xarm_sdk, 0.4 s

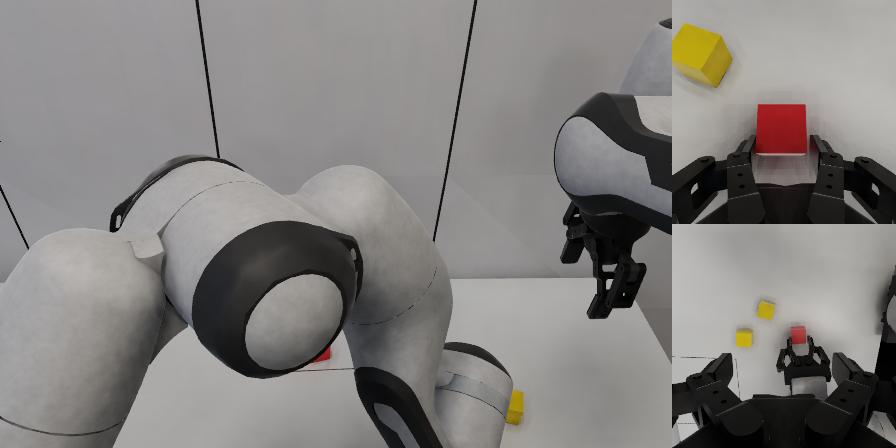R 333 -298 367, 2 2 -100, -100 -1 -2, 85. L 287 -204 31, 5 -50 -87, -100 -9 0, 44. Camera -151 36 882, 76 -4 -65, -4 -100 2
right.set_servo_cartesian([332.7, -297.7, 367.2, -178.8, 1.0, -89.3])
right.set_gripper_position(849)
left.set_servo_cartesian([287.3, -204.0, 30.6, -179.9, -30.0, -84.8])
left.set_gripper_position(439)

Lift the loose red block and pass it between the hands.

left.set_servo_cartesian([288.8, -202.9, 37.5, -179.9, -30.1, -84.7])
left.set_gripper_position(4)
